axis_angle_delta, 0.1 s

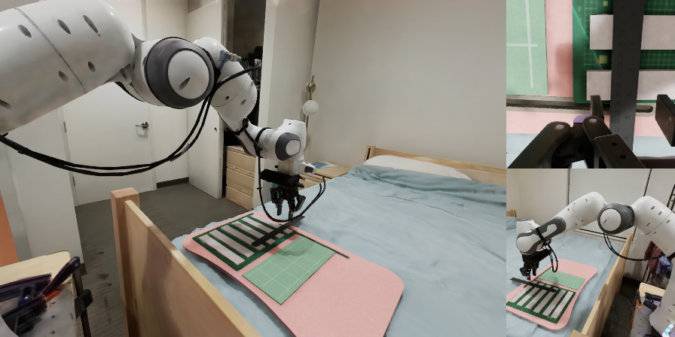R 758 63 88, 1 -1 -100, -14 99 -1, 45. Camera 156 -421 458, 64 72 -26, 76 -65 7

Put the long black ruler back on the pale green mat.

position: -0.1 0.0 -0.4; rotation: 0.36 0.18 0.92 0.1; gripper: 4.6
